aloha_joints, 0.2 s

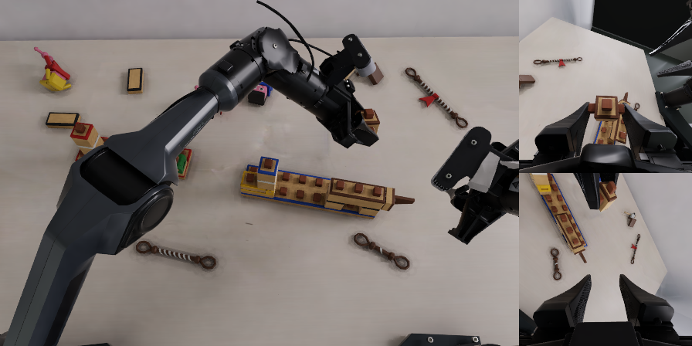R joints -5 56 -39 -2 44 -51, 250 -293 196, 57 3 -82, 68 -57 46, 47. L joints -39 142 -130 -51 64 56, 364 -172 166, -11 -77 -63, -96 -7 26, 53. Camera -4 8 698, 47 -1 -88, -2 -100 0
[-0.675, 2.475, -2.270, -0.895, 1.120, 0.974, 0.53, -0.081, 0.969, -0.683, -0.030, 0.765, -0.898, 0.47]

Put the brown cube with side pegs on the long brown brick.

[-0.703, 2.423, -2.177, -0.909, 1.099, 1.379, 0.13, -0.081, 0.969, -0.683, -0.030, 0.765, -0.898, 0.48]
